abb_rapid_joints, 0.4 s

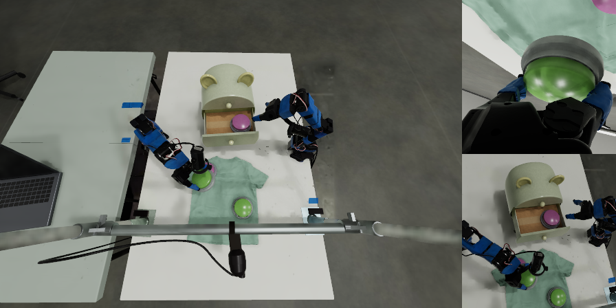R joints 11 -21 -20 90 -113, 36 -103 216, 8 66 -75, -85 44 30, 76. L joints 42 7 -19 57 114, -206 85 157, -48 -54 -69, 86 -45 -25, 71. Camera -275 -21 671, 33 1 -94, 6 -100 1
T_ROB_R: MoveAbsJ [10.9,-21.3,-19.7,89.8,-113.4], vmax, fine, tool0;
T_ROB_R: g_MoveTo 75.8;
T_ROB_L: MoveAbsJ [41.8,7.4,-19.3,56.6,113.6], vmax, fine, tool0;
T_ROB_L: g_MoveTo 70.7;

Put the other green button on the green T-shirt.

T_ROB_R: g_MoveTo 76.8;
T_ROB_L: MoveAbsJ [48.3,18.9,-22.8,50.2,112.9], vmax, fine, tool0;
T_ROB_L: g_MoveTo 45.0;
